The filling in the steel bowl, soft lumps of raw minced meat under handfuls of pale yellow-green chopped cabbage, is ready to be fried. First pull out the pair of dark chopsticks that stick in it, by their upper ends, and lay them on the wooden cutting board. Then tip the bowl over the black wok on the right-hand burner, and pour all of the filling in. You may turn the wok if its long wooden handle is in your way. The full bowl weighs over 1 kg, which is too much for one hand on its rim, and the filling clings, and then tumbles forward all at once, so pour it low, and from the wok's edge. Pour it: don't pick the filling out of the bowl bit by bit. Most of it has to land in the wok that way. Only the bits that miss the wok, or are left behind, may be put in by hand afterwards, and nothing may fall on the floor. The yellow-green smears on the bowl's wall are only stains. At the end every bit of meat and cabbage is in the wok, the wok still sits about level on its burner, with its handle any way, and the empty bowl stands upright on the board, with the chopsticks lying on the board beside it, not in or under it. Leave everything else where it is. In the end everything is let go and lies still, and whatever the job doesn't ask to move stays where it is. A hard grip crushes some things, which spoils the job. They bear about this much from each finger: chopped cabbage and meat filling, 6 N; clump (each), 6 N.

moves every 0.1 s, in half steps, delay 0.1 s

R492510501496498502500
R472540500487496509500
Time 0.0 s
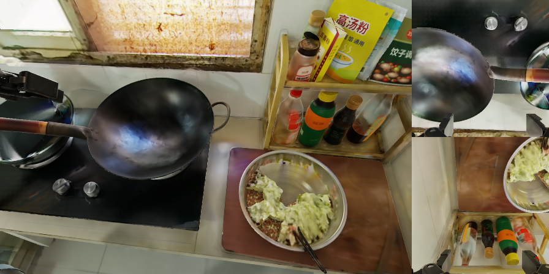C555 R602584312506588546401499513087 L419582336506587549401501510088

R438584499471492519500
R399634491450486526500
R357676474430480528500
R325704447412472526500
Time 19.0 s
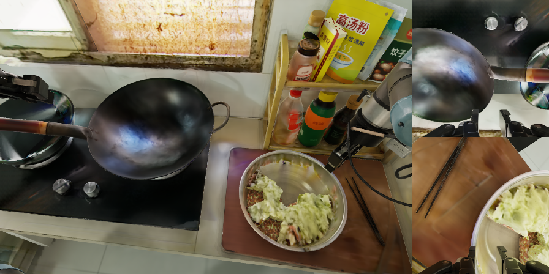C555 R576649330478597489421476444029 L419582336506587549401501510030

R495498508498496502500
R495498508
R495498508500496504500
R495498508
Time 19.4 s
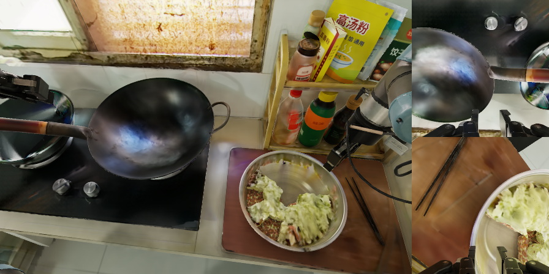C555 R576649330478597488422475443029 L419582336506587549401501510030

R495498508
R497498506500496502500
R497498506
R498500504
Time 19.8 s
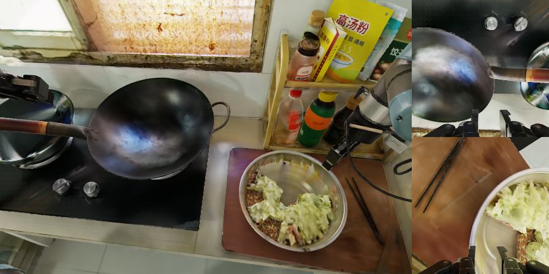C555 R575648331477596487423474442029 L419582336506587549401501510030

hold
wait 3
L517506507498500498500
L562526521495504492500
L634554539489508487500
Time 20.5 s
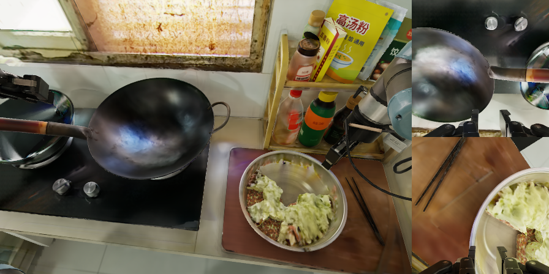C555 R575649332477596487424474441029 L420582336507587549401502510030

L717590548480512480500
L692582538482510481500
L751610525474512478500
L692586510481508484500
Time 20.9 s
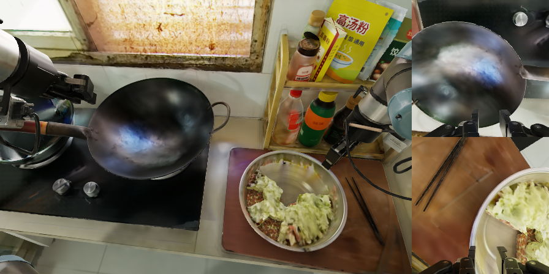C555 R575648332477596487424474441029 L442591341515589542402510514030

L752616486472512482500
L695590481479508488500
L751622450471512486500
L691594453477508490500
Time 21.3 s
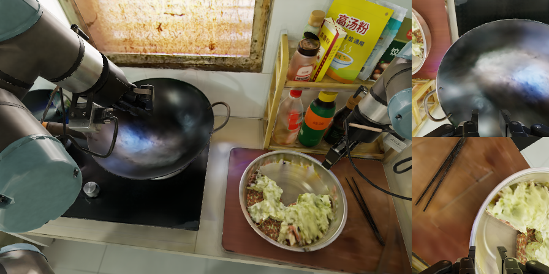C555 R575648332476596487424473441029 L469604341523592532403518517030

L734624418469510491500
L677596429477508494500
L706618394472508496500
L710628370470508499500
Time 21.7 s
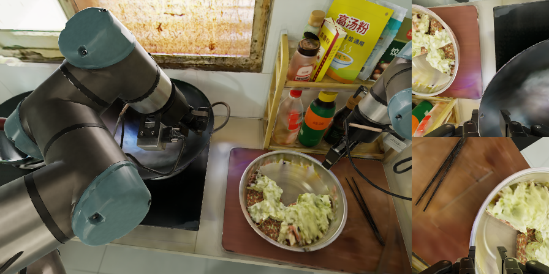C555 R575648332476596487424474441029 L494617333528594521405524518030

L665604387476506498500
L650600383476506500500
L610578402482506502500
L576556429488504501500
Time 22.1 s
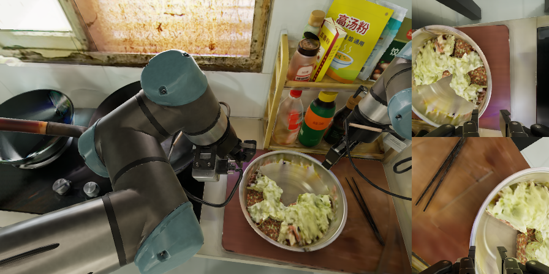C555 R575648332476596487424474441029 L515629319529595510405526518030

L546536454492502501500
L524520476
L511510487
L505506494
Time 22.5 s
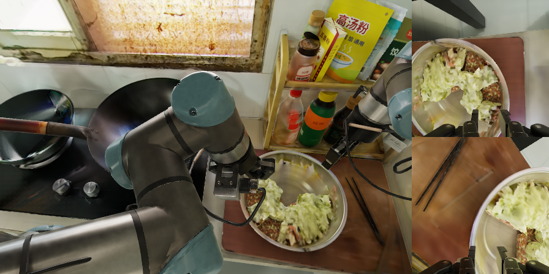C555 R575649332476596487424473441029 L520633313528596507405527518030

L502504498
hold
hold
hold
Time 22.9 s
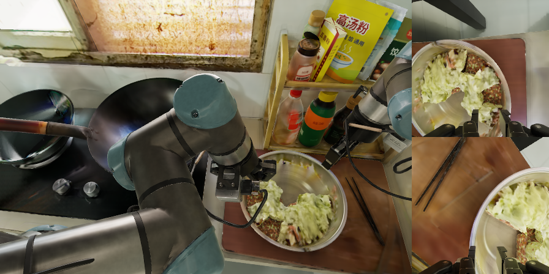C555 R575648332476596487424474441029 L520634313528596507405527518030

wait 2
L498510504
L495522508
L493532511
R500502500 L493540513
R500502502 L491542513
L491544515
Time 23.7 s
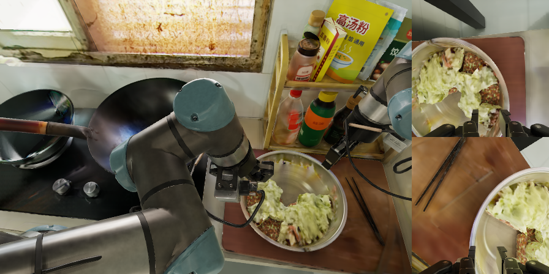C555 R575649332476596487424474441029 L520637314528596507405527518030

L491546515
R500504502 L491546515
R502508502 L491546515
R502510504 L493546515
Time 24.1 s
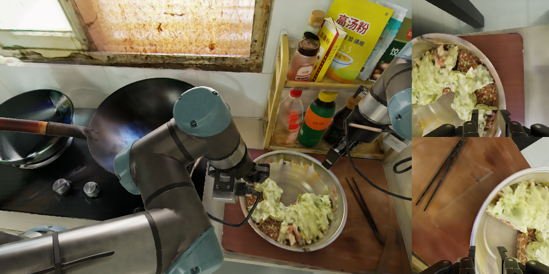C555 R575649332477596487424474441029 L519643316528596507405527518030

R502512504 L493546515
R502514504 L493546515
R502512504 L495536510
R500518504 L497534508
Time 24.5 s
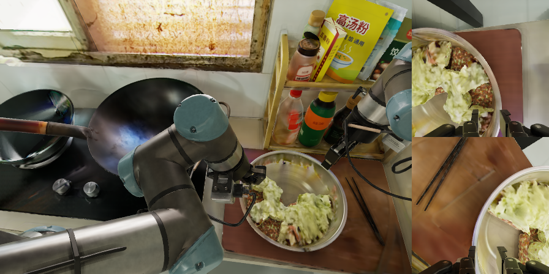C555 R575650332477596487424474441029 L518649318528596507405527518030

R500522504 L499532508
R500528504 L499532508
R500528504 L501532506
R500528504 L501530506
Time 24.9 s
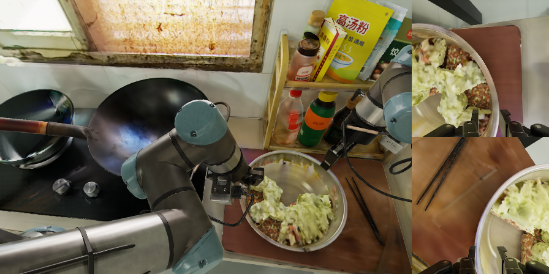C555 R576652333477596487424474441029 L518652319528596507405527518030

R498526502 L501528506
R498524502 L500524504
R498522500 L502520504
R496520500 L502518504
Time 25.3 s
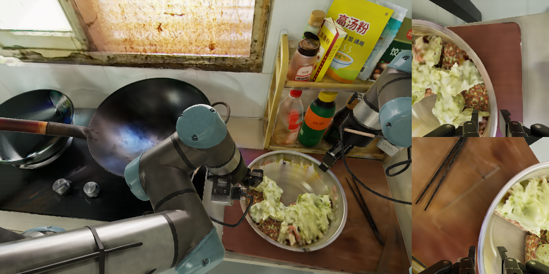C555 R576656333477596487424474441029 L518656319528596507405527518030

R496518498 L504518502
R496516498 L504516502
R496514498 L504516502
R496514498 L504514502
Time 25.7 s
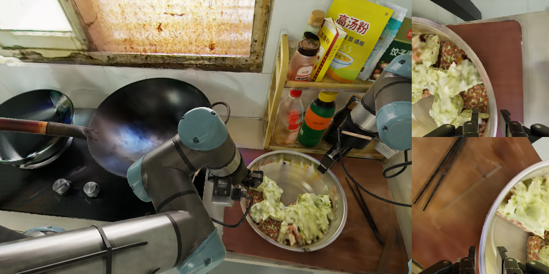C555 R575658333477596487424474441029 L518658320528596507405527518030

R496512498 L504512502
R496512498 L504510502
R498510498 L502510500
R498510498 L502510500
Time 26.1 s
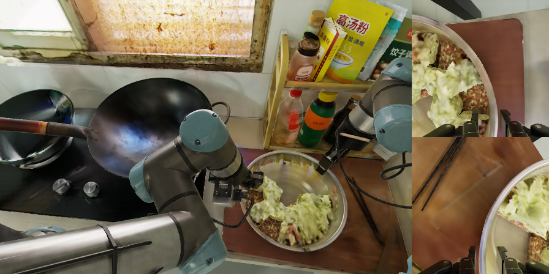C555 R575660333477596487424474441029 L518660320528596507405527518030

R498508498 L502508500
R498508498 L502508500
R498508498 L502508500
R496508498 L502508500
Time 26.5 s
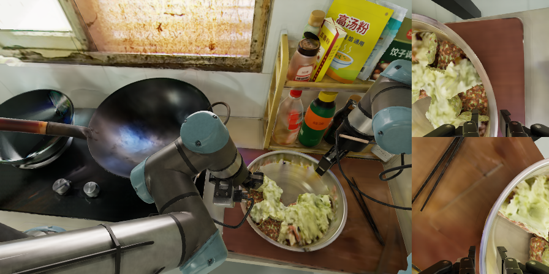C555 R575661333477596487424474441029 L519661320528596507405527518030

R496508498 L504508500
R496508498 L504508500
R498508498 L504508500
R498508498 L504508500
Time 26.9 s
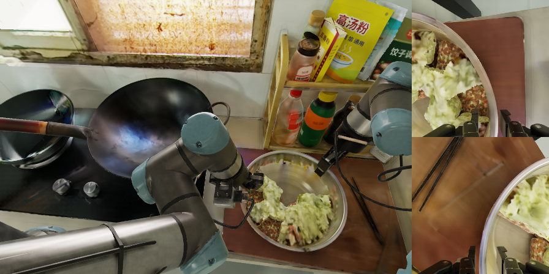C555 R574661333477596487424474441029 L519661320528596507405527518030

R498508498 L502506500
R498506498 L502504500
hold
hold
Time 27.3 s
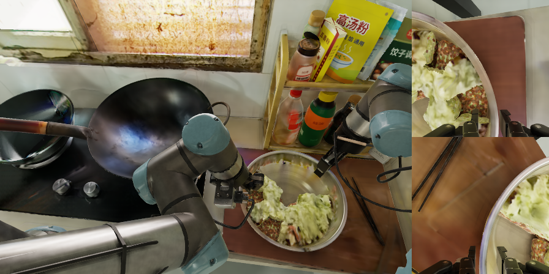C555 R574662333477596487424474441029 L519662320528596507405527518030

hold
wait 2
R500498500500500500470 L500500500500500500471
R500498500500500500470 L500500500500500500471
R500498500500500500470 L500500500500500500471
